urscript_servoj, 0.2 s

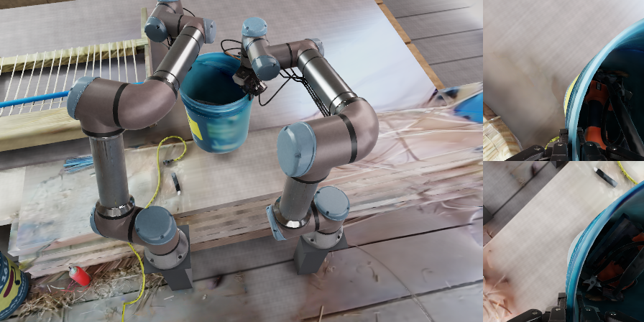R joints 98 -92 104 -104 -88 49, 457 -77 353, 4 3 -100, 65 76 5, 12. L joints 69 -68 75 -96 -96 200, 642 145 354, -4 -8 -100, -64 -76 9, 12. Camera -491 78 1363, 55 -7 -83, -13 -99 0
servoj([1.7077, -1.6091, 1.8096, -1.8168, -1.5396, 0.8468]) # right
rq_move(219) # right
servoj([1.1999, -1.1838, 1.3005, -1.6819, -1.6716, 3.4842]) # left
rq_move(219) # left

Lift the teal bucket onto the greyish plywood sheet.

servoj([1.6924, -1.5632, 1.7587, -1.8186, -1.5348, 0.7922]) # right
rq_move(255) # right
servoj([1.2168, -1.1502, 1.2488, -1.6699, -1.6781, 3.4585]) # left
rq_move(255) # left
